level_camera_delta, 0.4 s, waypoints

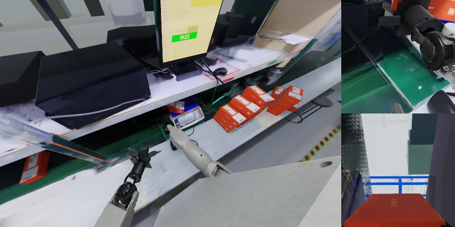R -61 627 520, -24 0 97, 0 -100 0, 51. L -135 572 165, 22 27 94, 97 -17 -17, 0. Base. Head -29 54. Camera 791, 0 81 59, 100 0 0

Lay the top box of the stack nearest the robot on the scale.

R494520511499502501489 L500500500500500500500 B500500500
